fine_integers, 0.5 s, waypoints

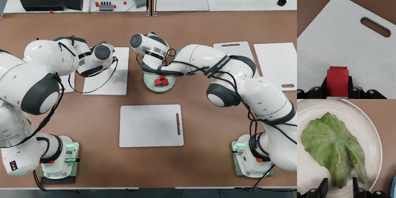R 591 -25 38, 35 -33 -87, 13 -91 40, 42. L 505 306 59, 35 20 -91, 52 -86 1, 32. Camera -92 26 1038, 36 1 -93, -1 -100 -1
59142,-2473,3762,27067,2774,4598,4212,50477,30551,5926,-28672,-7985,-6130,3193

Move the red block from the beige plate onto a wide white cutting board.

57533,-2863,7720,27645,2815,3336,4247,50827,30465,5823,-28622,-7943,-6195,47
